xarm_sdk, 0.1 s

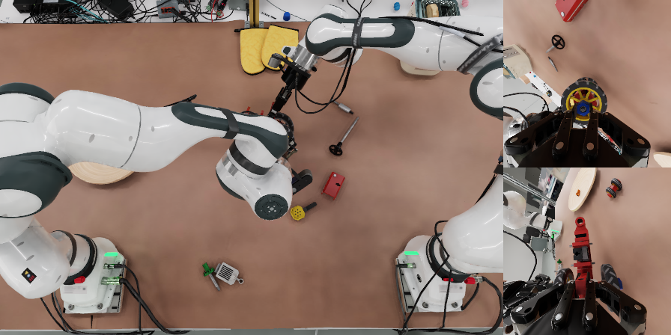R 434 -42 159, -57 50 -65, 68 -16 -72, 18. L 319 -51 180, 72 -9 -69, -41 75 -52, 29. Camera -84 15 1045, 36 1 -93, -1 -100 -1
right.set_servo_cartesian([433.9, -41.6, 158.6, -132.4, -14.4, 61.3])
right.set_gripper_position(167)
left.set_servo_cartesian([318.6, -50.9, 179.5, -143.1, 30.1, -131.0])
left.set_gripper_position(273)

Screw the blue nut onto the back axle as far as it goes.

right.set_servo_cartesian([434.0, -40.5, 157.1, -132.6, -14.2, 61.2])
right.set_gripper_position(0)
left.set_servo_cartesian([320.0, -50.6, 178.3, -152.9, 39.1, -148.8])
left.set_gripper_position(1)
